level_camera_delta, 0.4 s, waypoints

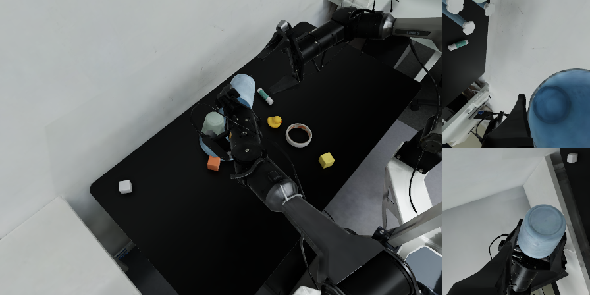R 118 524 527, -83 26 -50, 36 93 -11, 100. L 36 537 451, -7 32 94, -61 -77 22, 71. Camera 885, 0 86 52, 100 0 0

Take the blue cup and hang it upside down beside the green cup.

R500496497500498501500 L501495498502500500489
